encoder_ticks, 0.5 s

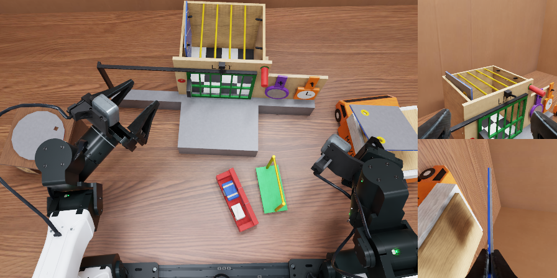R joints 9 32 31 -28 28 -72, 249 -296 225, 84 -36 -41, 36 -20 91, 4. L joints 4 62 26 43 45 -6, 327 154 294, 75 -66 10, -66 -75 3, 60. Camera 32 31 893, 33 0 -94, -2 -100 0
2146,2407,2404,1730,2367,1223,4,2091,2753,2341,2542,2561,1980,60

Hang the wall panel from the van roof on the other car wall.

2197,2569,2624,1682,2372,1440,0,2090,2759,2354,2552,2552,1980,60
